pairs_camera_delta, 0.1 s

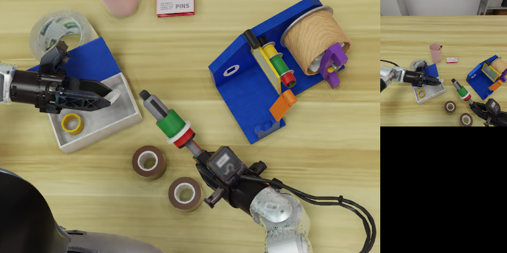R 25 55 849, -57 -39 72, -70 69 -18, 20. L -130 -45 840, 99 12 11, -5 -39 92, 45. Camera 877, -14 -30 -94

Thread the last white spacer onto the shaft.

R: position x=+0 y=+0 z=+0 rotation rx=+0.0 ry=+0.1 rz=+0.1 grip=-20 | L: position x=+15 y=-14 z=-17 rotation rx=-0.5 ry=+4.1 rz=-0.7 grip=-3
